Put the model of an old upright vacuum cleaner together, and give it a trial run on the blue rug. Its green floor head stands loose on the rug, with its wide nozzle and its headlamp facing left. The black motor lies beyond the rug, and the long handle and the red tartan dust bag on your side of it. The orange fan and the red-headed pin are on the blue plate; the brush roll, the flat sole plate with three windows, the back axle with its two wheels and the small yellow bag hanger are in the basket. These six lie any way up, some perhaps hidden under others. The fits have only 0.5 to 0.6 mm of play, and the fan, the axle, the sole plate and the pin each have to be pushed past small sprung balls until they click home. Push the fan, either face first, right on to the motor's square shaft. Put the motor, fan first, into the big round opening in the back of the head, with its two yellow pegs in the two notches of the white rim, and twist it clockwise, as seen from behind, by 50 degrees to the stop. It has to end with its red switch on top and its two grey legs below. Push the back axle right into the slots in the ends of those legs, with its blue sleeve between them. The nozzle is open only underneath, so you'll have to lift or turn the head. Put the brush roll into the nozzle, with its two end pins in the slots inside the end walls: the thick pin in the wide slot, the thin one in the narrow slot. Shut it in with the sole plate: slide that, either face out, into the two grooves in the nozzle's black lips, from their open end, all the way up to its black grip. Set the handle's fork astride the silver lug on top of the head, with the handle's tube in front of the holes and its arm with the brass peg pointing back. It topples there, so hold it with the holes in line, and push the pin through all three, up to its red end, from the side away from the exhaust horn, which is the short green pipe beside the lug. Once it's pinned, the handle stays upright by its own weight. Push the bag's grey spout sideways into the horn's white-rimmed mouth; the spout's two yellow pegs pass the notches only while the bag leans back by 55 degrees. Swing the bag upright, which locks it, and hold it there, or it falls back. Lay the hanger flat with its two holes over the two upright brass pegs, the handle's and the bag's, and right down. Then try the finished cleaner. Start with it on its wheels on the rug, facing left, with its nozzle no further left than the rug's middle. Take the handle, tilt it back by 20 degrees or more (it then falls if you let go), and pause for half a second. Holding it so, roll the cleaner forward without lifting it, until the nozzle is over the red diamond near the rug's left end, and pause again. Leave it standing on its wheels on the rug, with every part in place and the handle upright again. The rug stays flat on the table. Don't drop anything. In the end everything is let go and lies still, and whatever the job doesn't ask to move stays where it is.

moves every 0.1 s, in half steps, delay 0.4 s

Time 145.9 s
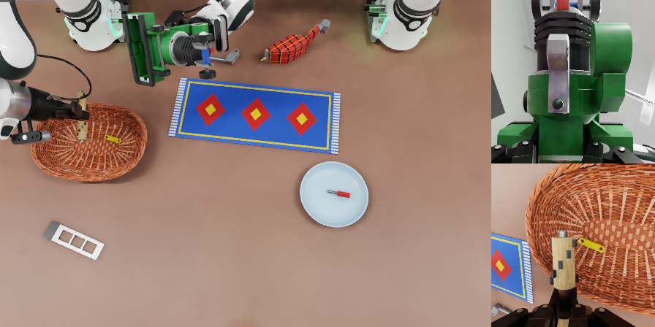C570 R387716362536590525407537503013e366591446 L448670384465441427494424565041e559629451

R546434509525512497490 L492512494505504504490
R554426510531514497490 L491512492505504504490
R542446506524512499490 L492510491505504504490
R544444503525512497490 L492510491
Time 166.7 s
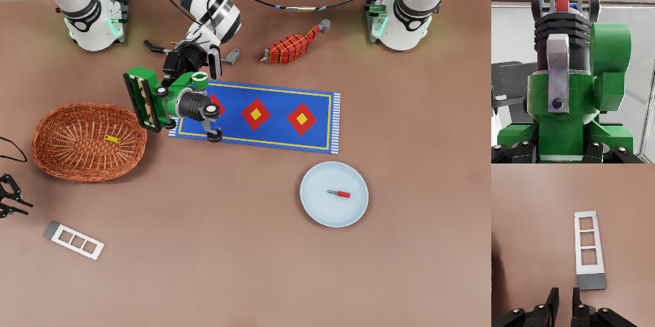C570 R347737302556580481460506409019e333616412 L448687361477465409496407537041e557637443

R463510470
R467508473
R468506476
R468506476
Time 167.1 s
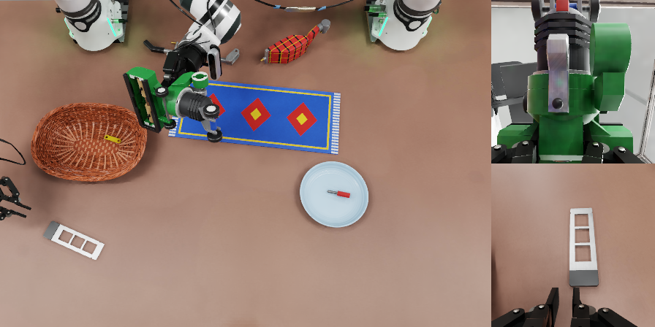C570 R345739300555580479462502408019e332618411 L448687361477465409496407537041e557637443

R468506476
R471506479
R481506485
R492504491
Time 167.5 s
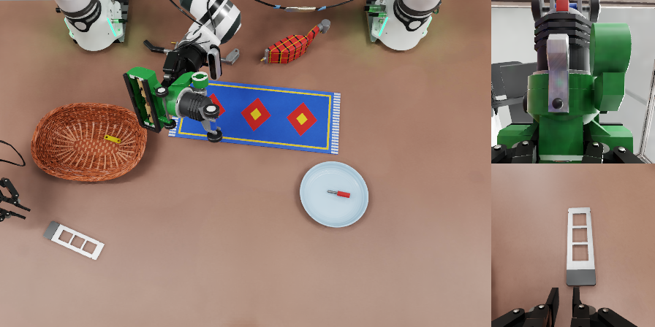C570 R345739300555580478462501407019e331619411 L448687361477465409496407537041e557637443

R503500497
R507496501
R507494504
R505494507
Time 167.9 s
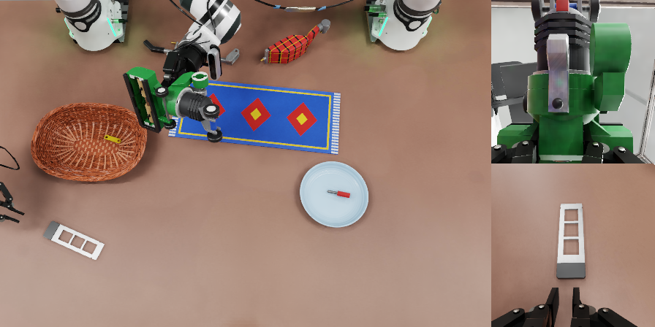C570 R340740297556580476462499408019e328621410 L448687361477465409496407537041e557637443

R502496507
R499496507
R499496507
R499496507
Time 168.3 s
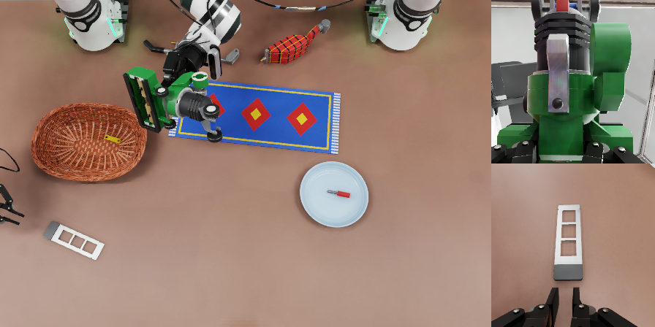C570 R341740296556579476461499408019e327622410 L448687361477465409496407537041e557637443

R498496506
R498498506
R498500506
R498502506
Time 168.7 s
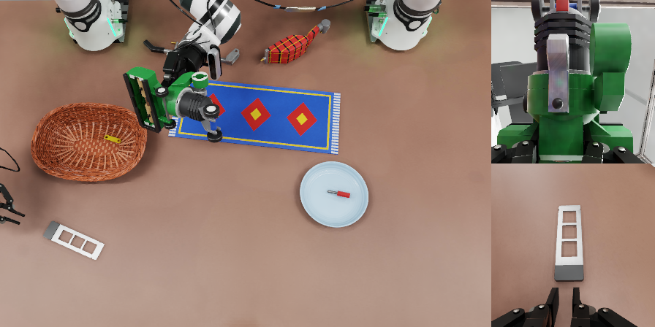C570 R341740296556579476461500408019e327622410 L448687361477465409496407537041e557637443

R501504506
R502502504
hold
hold
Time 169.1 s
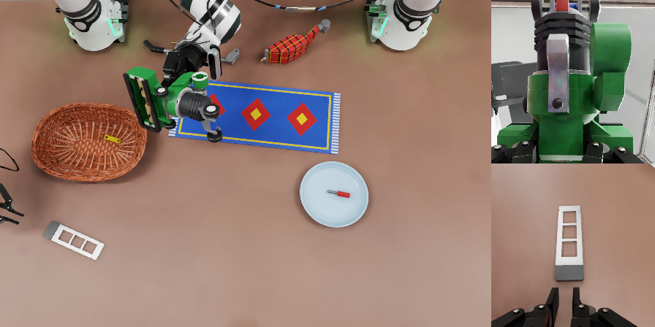C570 R341739296556579476461500408019e328622410 L448687361477465409496407537041e557637443

hold
hold
hold
hold
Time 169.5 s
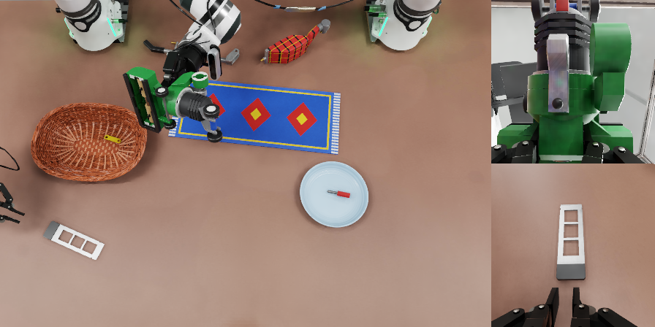C570 R341740297556580477461500408019e328621410 L448687361477465409496407537041e557637443

R507512495500500500540
R515524491500500500540
R530548483502500501540
R540566476502500501534
R542574470502500501521
R538576469500500500507
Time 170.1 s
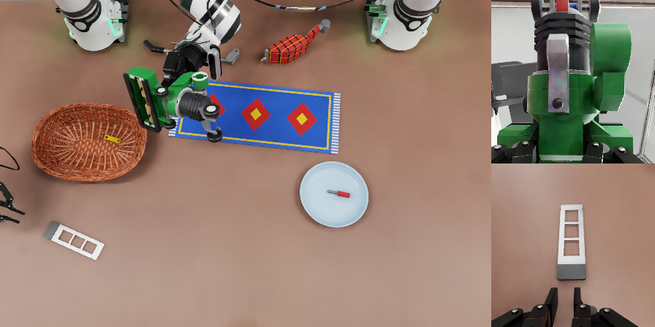C570 R341740297556580477462500408028e328621410 L448687361477465409496407537041e557637443

R528566469
R519554467
R511544468
R508536468497502500500
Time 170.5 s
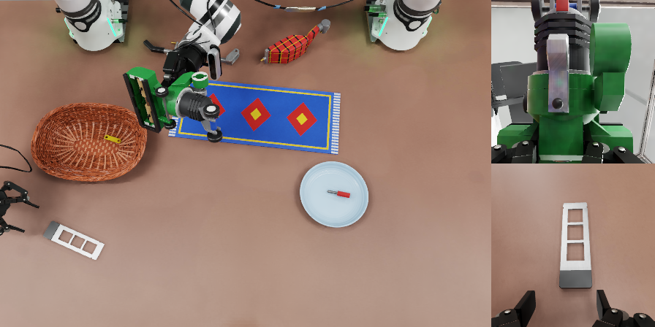C570 R347746297555581479462501407069e330624407 L448687361477465409496407537041e557637443

R503528471
R504526473
R505526475
R506528474
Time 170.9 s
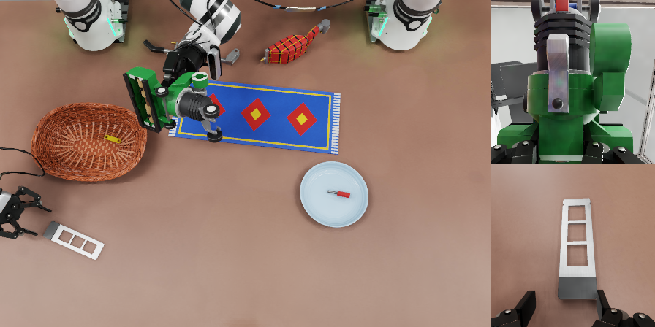C570 R352753295555581479462502407068e330628404 L448687361477465409496407537041e557637443

R506532474
R506532474
R503526474
R501522477
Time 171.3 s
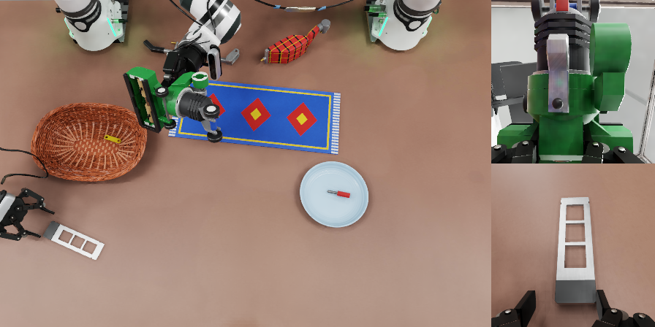C570 R353755295554581479462501408068e330629402 L448687361477465409496407537041e557637443

R498518477
R496516479
R496514479
R496516479
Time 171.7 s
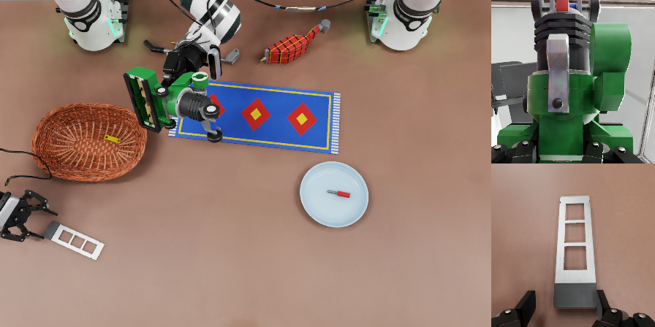C570 R354757294554581479462501408068e331630401 L448687361477465409496407537041e557637443

R498514480
R501512486
R502506491
R503500497
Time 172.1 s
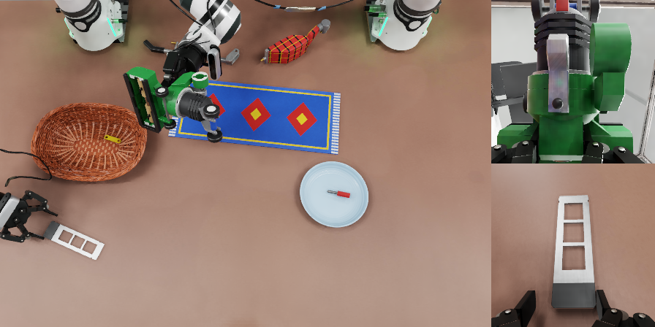C570 R354757293554581479462501408068e330631401 L448687361477465409496407537041e557637443

R503494500
R502492501
R503494503
R502494504
